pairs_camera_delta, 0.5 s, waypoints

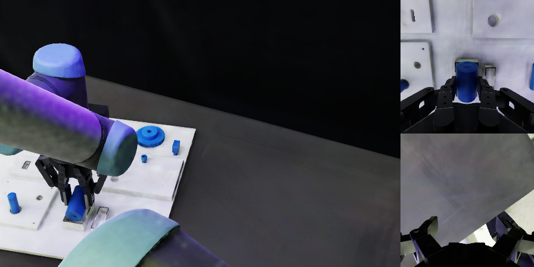R 316 80 825, -1 76 65, 47 58 -67, 85. L -222 115 1174, -1 79 61, 98 13 -15, 31. Camera 911, 0 -76 -66

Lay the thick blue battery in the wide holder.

R: position x=+0 y=+0 z=+0 | L: position x=-1 y=-3 z=-4 rotation rx=-12.0 ry=-1.8 rz=+1.5 grip=-30
